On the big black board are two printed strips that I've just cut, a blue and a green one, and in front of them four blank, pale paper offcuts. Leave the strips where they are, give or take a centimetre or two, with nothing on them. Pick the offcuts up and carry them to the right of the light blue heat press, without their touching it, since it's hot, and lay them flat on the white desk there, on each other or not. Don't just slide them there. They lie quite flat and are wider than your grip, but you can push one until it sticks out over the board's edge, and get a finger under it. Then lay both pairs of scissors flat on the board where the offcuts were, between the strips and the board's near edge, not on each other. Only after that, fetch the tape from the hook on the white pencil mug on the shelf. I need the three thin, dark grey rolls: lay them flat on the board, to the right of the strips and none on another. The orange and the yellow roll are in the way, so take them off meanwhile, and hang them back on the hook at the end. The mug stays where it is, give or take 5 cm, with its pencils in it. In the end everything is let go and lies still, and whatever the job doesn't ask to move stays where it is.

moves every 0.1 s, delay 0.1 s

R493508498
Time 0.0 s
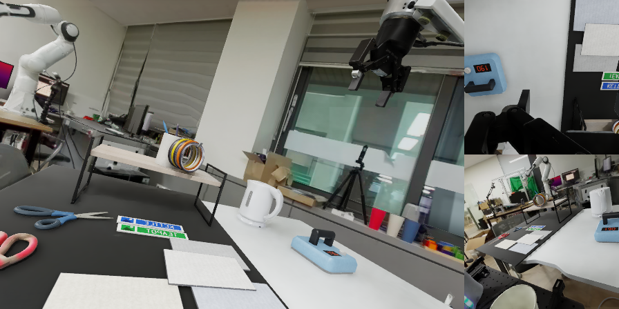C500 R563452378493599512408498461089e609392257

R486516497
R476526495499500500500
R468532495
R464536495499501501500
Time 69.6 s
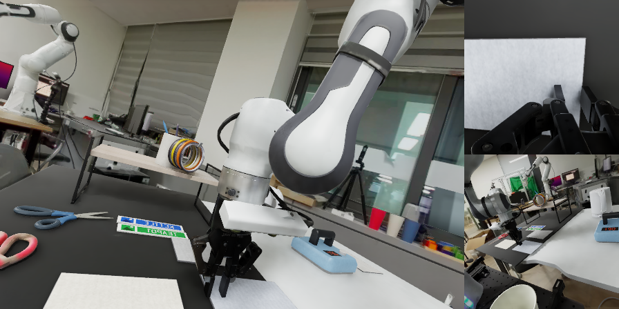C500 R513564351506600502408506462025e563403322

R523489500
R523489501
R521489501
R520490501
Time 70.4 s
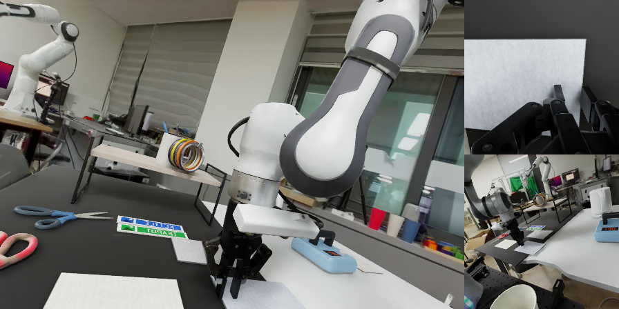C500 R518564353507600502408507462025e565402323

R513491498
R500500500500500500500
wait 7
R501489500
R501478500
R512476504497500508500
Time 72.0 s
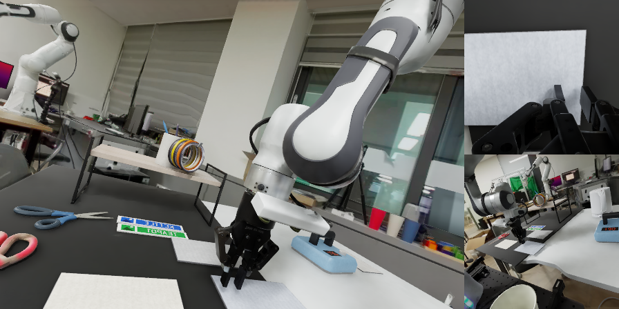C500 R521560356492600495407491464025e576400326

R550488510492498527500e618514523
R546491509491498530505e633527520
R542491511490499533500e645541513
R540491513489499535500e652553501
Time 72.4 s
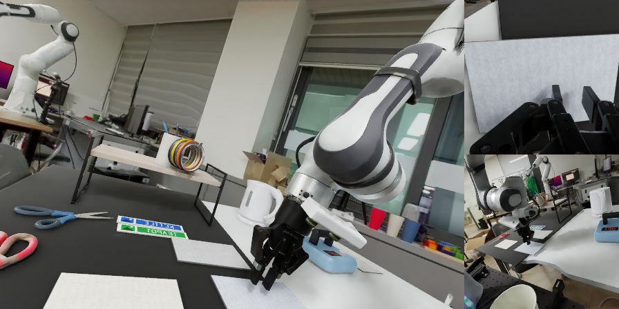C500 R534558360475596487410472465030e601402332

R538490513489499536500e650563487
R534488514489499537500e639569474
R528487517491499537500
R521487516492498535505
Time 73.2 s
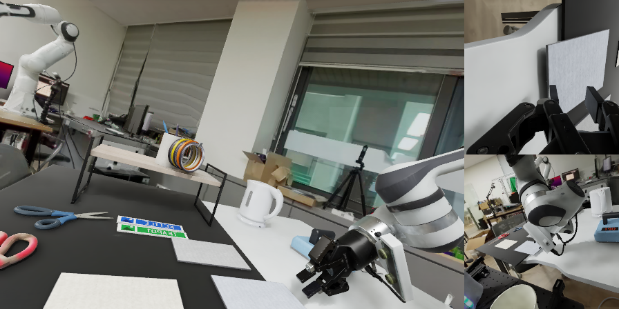C500 R557557368429564472439423479036e659433322

R502506500499496508500
R502503499500496506500
R502503498500496504500
R502503497501496502500
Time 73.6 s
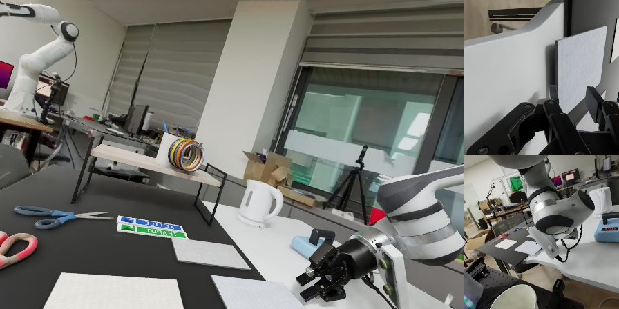C500 R557560370424558471445419481036e662441322

R502504497501496501500
R503501496501496501500
R503500497502496500500
R503500497502496500500
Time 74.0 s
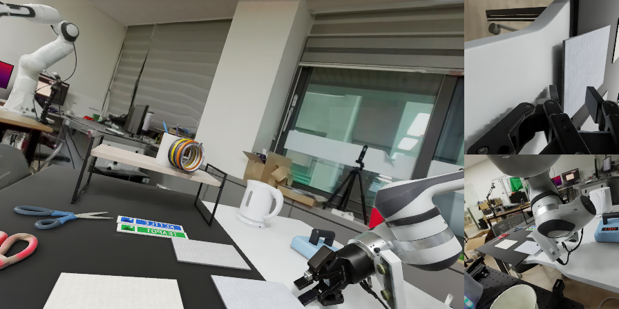C500 R557562370423557471446418482036e663443323

R504501497502496500500
R504502497502496500500
R504502497502496500500
R504502497502496500500
R504502497502496500500
R504502497502496500500
R504502497502496500500
R504502497502496500500
R504502497502496500500
R504502497502496500500
R504500497502496500500
R504499497502496500500
R502499496501496500500
R500499495501496500500
R496499494501496500500
R493499492501496500500
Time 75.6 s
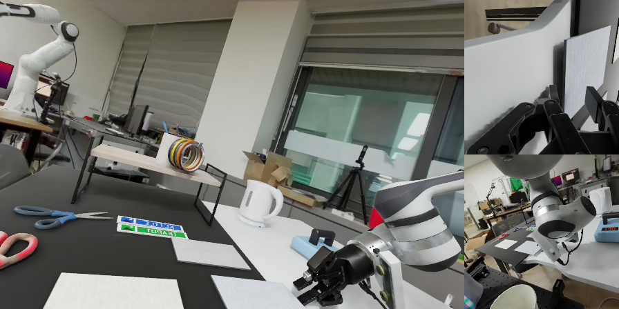C500 R556562370423556470447417481035e663444324

R491499492502497499500
R490499492502497499500
R490499491
R490499491
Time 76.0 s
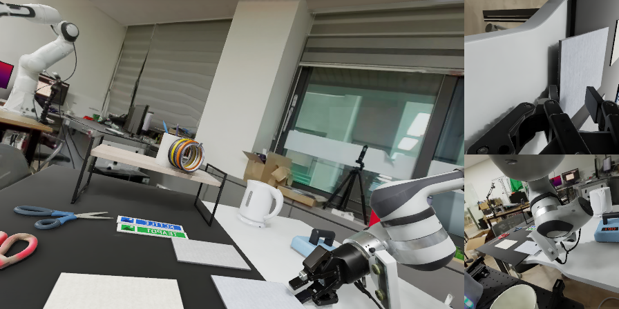C500 R553562368423556469448417480035e662444325

R493499492
R494499492
R495499492
R497499493
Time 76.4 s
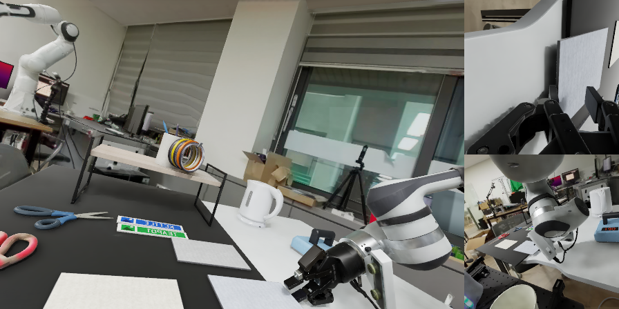C500 R551562367423556469448417480035e661445327

R499499494
R500498495501499498492
R501497495501499498492
R501495495501499499475
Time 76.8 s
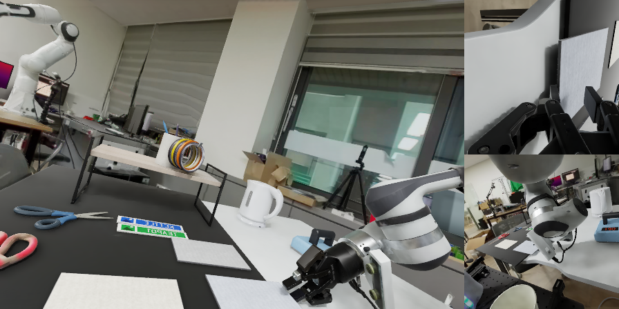C500 R550562367423556469448417480030e661445327

R502492495501499499481
R503491497501499499476
R503490497501499498485
R503490497501499498494
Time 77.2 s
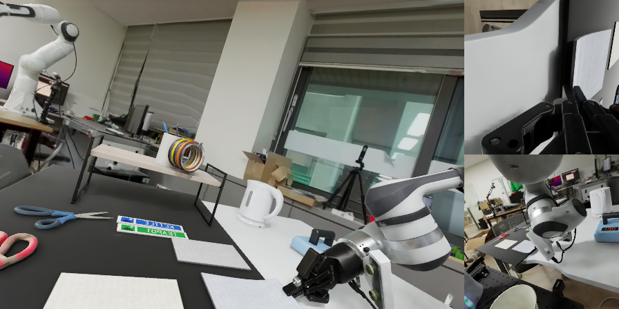C500 R549562366423556469448417480005e661445327

R503490498
R504490498
R504491498
R505492497
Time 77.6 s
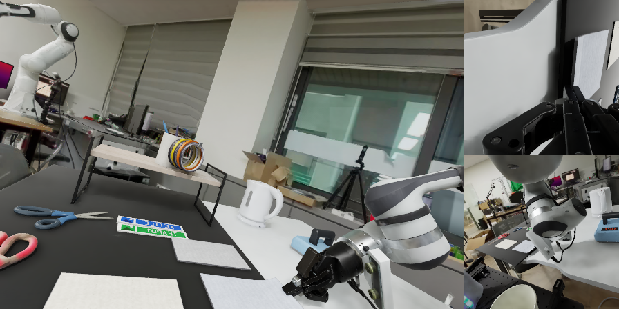C500 R549562366423556469448417479004e661444327

R506494497
R505496497
R504498498
hold
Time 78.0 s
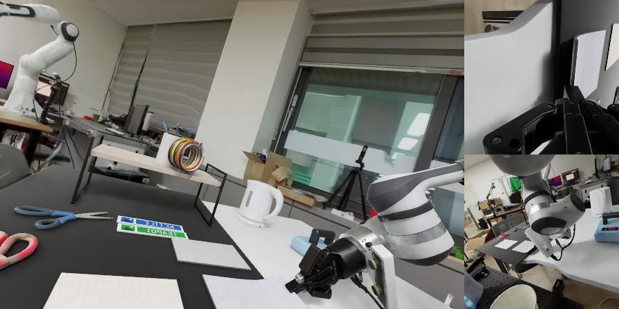C500 R550560366425558469447418478003e661442326

hold
R498500501
R498500501
R498500501
R498500501
R498500501
R498500501
R498501501
R498501501
R498501501
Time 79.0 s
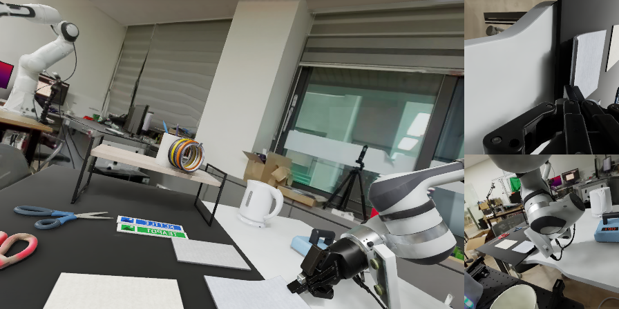C500 R551560365425558469446419478003e660441326

R498501501
R498501501
R498501501
R499501501
R499501502
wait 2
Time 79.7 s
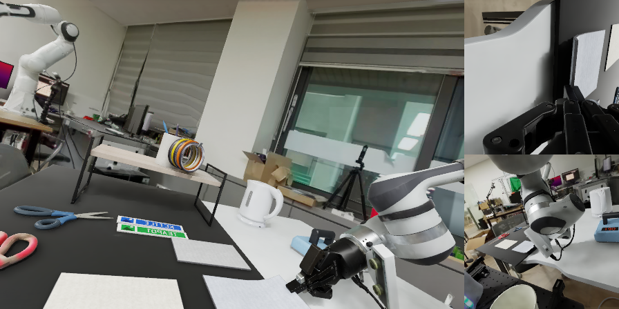C500 R550560366424557469447418479003e661441326

hold
hold
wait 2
R504490500
R507479501
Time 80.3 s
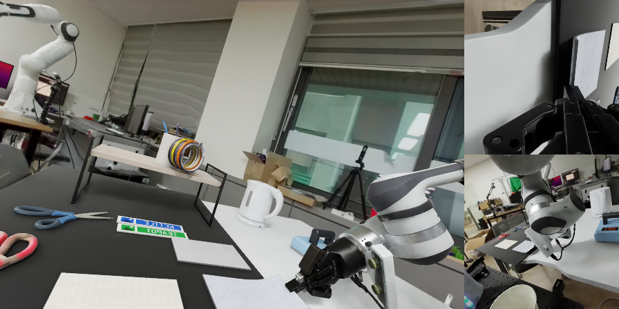C500 R550560366424557469447418478003e661441326

R513456503
R520437505
R527425503
R531423498499500496497
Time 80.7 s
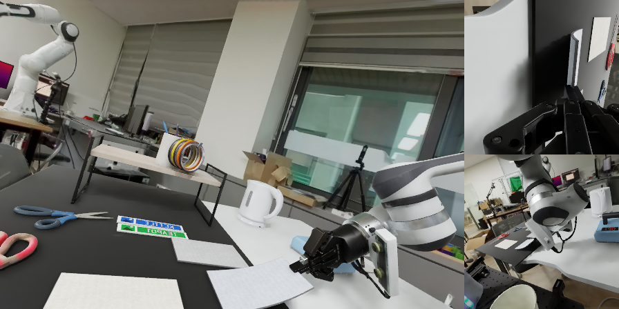C500 R551548370422554469451416478002e662438320

R534428499499502494497
R535433503498503494497e484447449
R536451510498505494497e484458462
R535467516498506494497
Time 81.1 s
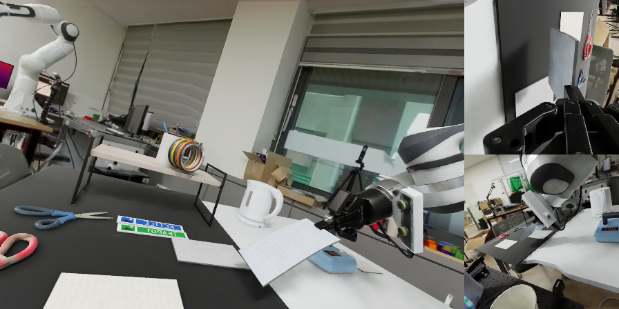C500 R559524374421554471451416478002e663427306

R535478522498507494497
R526486517497506495497
R526488520497507496497
R528488523497508496497
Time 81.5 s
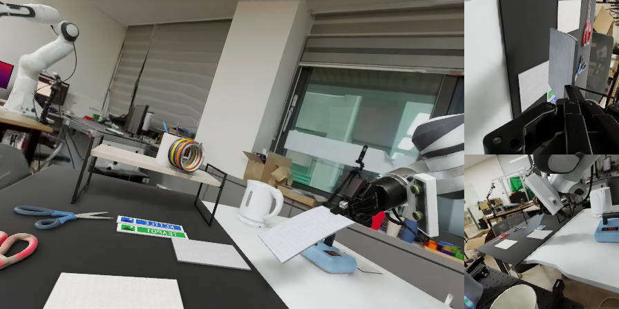C500 R567516381420555477448417482002e661422300

R532487528498509497497
R528490522498507497498
R529490523497508497498
R530490525497509497498
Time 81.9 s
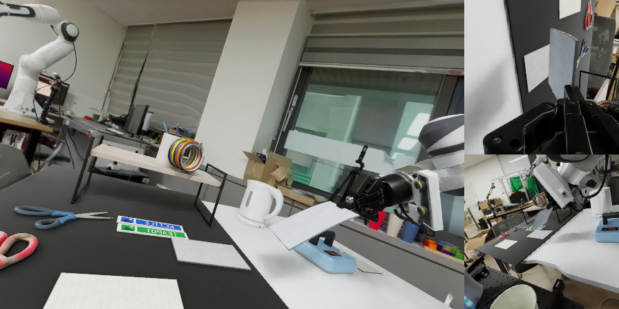C500 R574513390418555483447417485002e661422300

R533490529497510497498
R529493522497508497498e492489502
R530494523497509497498e492489503
R532495525496510497498
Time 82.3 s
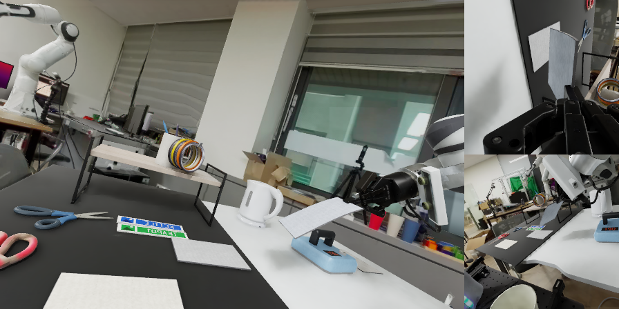C500 R582509399417555491446417490002e661422299

R536495529496512496498
R530497523496509496498
R530498525496511496498
R532499527496512496498
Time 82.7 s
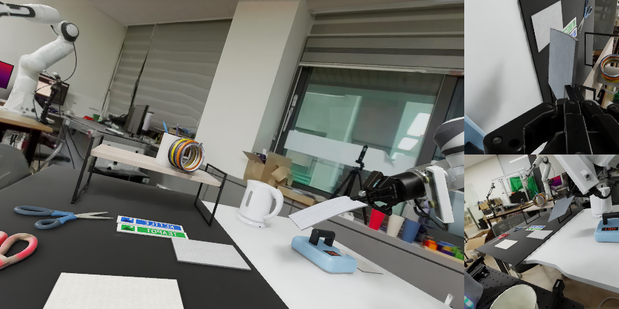C500 R590507408416554499446416496002e662422300

R536499531496515496498
R530501526497513495498
R532502527497515495498
R534504528497516495498
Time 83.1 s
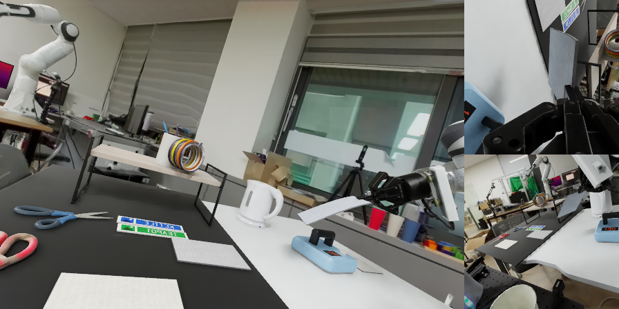C500 R598505416416554508446416504002e662423300

R537504531497518495498
R541505532496520495498e489486507
R542504533496521496498e488486508
R541504532496520495498
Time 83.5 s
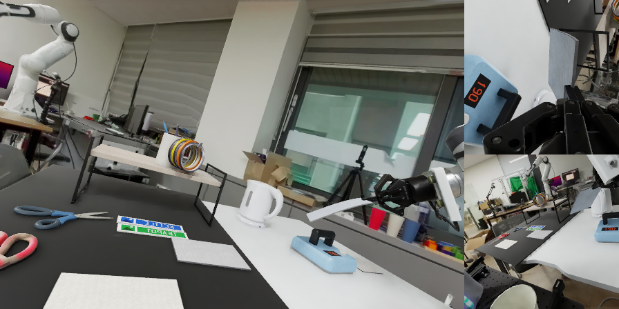C500 R608505425419555522447416513002e662423300

R541504532496520495498
R542504532496520495498
R541504531496520495498
R542504531496520495498
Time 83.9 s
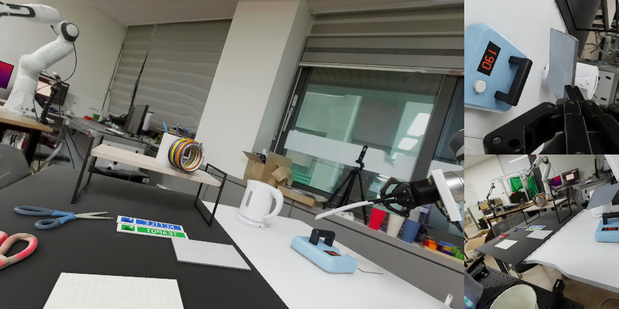C500 R618506435425555536450417524002e661423302

R542503531495520495498
R542502531495520496498
R542502531496520496498
R543501531496521496498
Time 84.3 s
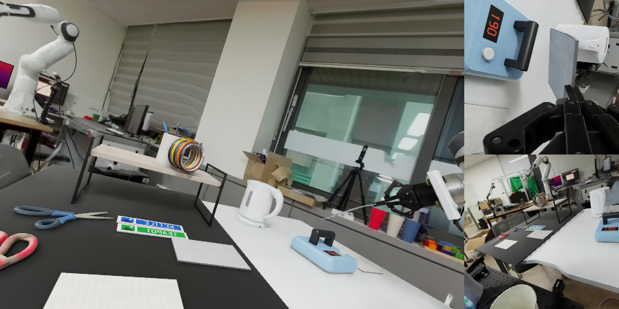C500 R629506445433557548455418534002e661423305

R542501530496521496498e486490518
R543503530496521496498
R544504530496521496498
R543505529495520496498
